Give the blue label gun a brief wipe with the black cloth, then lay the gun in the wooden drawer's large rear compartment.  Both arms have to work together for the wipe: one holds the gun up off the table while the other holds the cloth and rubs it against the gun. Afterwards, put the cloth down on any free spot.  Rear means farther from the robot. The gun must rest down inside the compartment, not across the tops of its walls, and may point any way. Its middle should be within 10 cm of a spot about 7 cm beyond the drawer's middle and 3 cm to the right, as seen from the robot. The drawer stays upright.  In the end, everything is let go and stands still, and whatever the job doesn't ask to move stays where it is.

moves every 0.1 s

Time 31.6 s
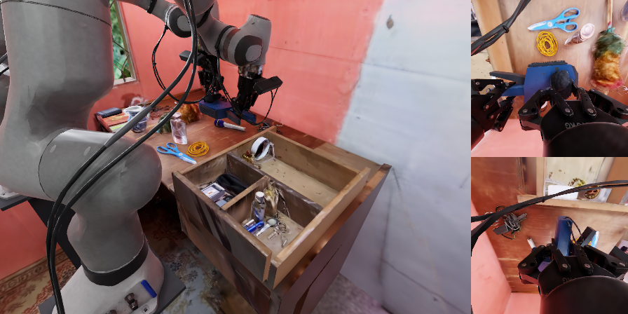C536 R506602460487598512433500426035e457488359 L474591481499600500432499574044e366489443

L480501478
L483501481
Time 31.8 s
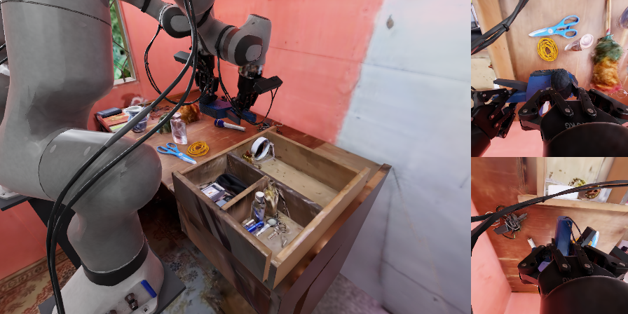C536 R506602460487598512433500426035e457488359 L470591477499600500432499574044e363486440

L486501485
L499501497
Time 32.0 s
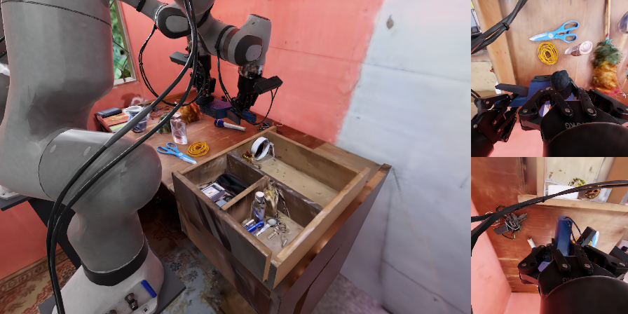C536 R506602460487598512433500426035e457488359 L468591475499600500432499574044e361485439

L509501508
L518502518
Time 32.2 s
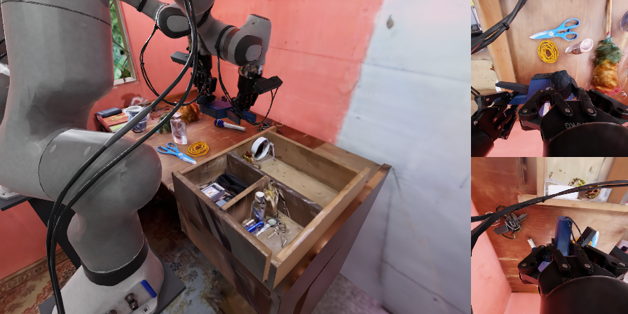C536 R506602460487598512433500426035e457488359 L470591477500600500432500573044e363486440

L521503521
L519501518
